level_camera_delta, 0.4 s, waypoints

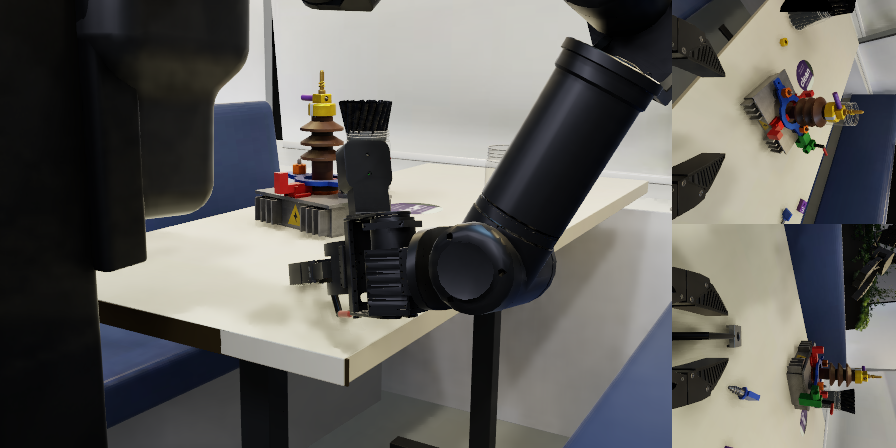R -12 257 932, -30 29 91, 95 1 31, 49. L -310 95 1374, 79 61 5, 7 0 -100, 84. Camera 297, 0 21 98, 100 0 0

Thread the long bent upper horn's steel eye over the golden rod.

R491513528500501498478 L500500500500500500501
